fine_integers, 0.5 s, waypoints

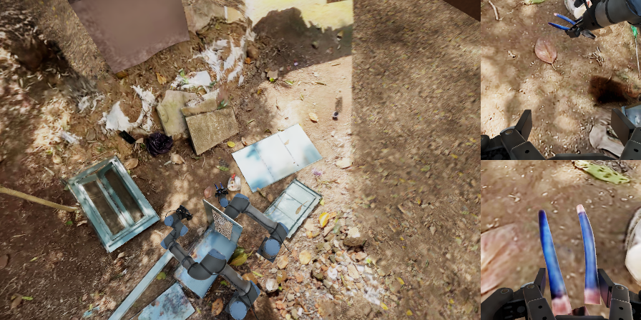R 704 -518 54, 48 -43 -77, -67 -74 0, 59. L 772 -140 361, -3 -53 -85, -100 8 -1, 87. Camera 129 15 2518, 22 -35 -91, -85 -53 0
70417,-51823,5377,25570,-9870,9303,5940,77203,-14006,36100,18207,-19825,5283,8690

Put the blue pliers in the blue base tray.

73935,-45824,6033,29052,-3428,7109,1981,77208,-14006,36115,18204,-19838,5296,8760
